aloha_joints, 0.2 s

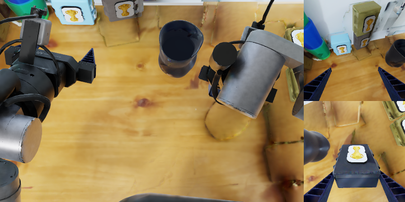R joints -63 -46 58 -103 -51 88 -8, 419 -149 124, 32 -9 -94, -26 -97 0, 90. L joints -9 8 7 -137 14 84 92, 439 209 222, 79 -14 -59, -15 -99 3, 103. Camera 144 13 926, 27 2 -96, 8 -100 0
[-0.154, 0.135, 0.116, -2.390, 0.250, 1.469, 1.601, 1.00, -1.104, -0.801, 1.019, -1.803, -0.898, 1.535, -0.131, 0.87]

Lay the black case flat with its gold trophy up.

[-0.154, 0.135, 0.116, -2.390, 0.250, 1.469, 1.601, 1.00, -1.042, -0.779, 1.160, -1.948, -0.527, 1.520, 0.052, 0.48]
